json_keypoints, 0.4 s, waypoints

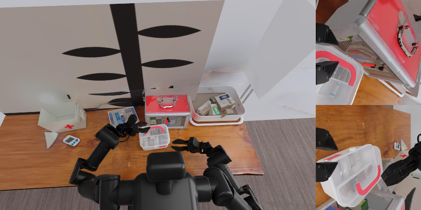R 326 -99 158, 28 79 -54, 95 -30 6, 24. L 465 83 189, 42 -63 -65, -84 -55 0, 32. Camera -101 27 1339, 54 -2 -84, -5 -100 -1
{"right": {"points": [292.4, -194.2, 223.2, 305.2, -92.7, 156.7, 347.1, -105.8, 159.4]}, "left": {"points": [415.3, 159.3, 267.1, 443.8, 69.0, 189.0, 487.1, 97.5, 189.0]}}

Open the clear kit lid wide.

{"right": {"points": [291.8, -132.8, 197.6, 284.7, -28.4, 134.9, 327.6, -29.0, 144.5]}, "left": {"points": [414.0, 159.9, 246.8, 442.8, 70.2, 168.2, 485.3, 98.4, 168.2]}}
